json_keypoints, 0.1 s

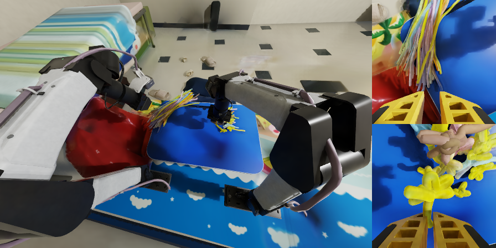R 316 -69 78, -2 -6 -100, -24 -97 7, 3. L 297 256 211, 38 -18 -91, -43 -90 0, 15. Camera 48 7 562, 43 15 -89, 17 -98 -8
{"right": {"points": [318.1, -61.0, 197.3, 318.4, -57.2, 76.8, 312.8, -79.9, 78.4]}, "left": {"points": [250.9, 278.0, 319.6, 289.2, 240.2, 210.9, 304.3, 271.8, 210.9]}}

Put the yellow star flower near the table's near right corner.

{"right": {"points": [281.3, -85.4, 188.9, 278.5, -86.2, 68.5, 275.6, -105.9, 70.4]}, "left": {"points": [250.9, 278.0, 319.7, 289.3, 240.3, 211.0, 304.3, 271.7, 211.0]}}
